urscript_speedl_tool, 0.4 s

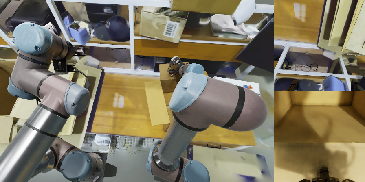R 271 837 630, -8 79 61, -99 0 -13, 0. L -270 510 470, -5 81 59, -100 -2 -6, 87. Camera 1090, 1 87 49, 100 -1 0

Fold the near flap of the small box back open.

speedl(in_tool([0.125, 0.001, -0.128, -0.01, 0.67, 0.00]), a=5) # right
rq_move(255) # right
speedl(in_tool([-0.165, -0.045, 0.173, -0.41, -0.52, -0.38]), a=5) # left
rq_move(1) # left
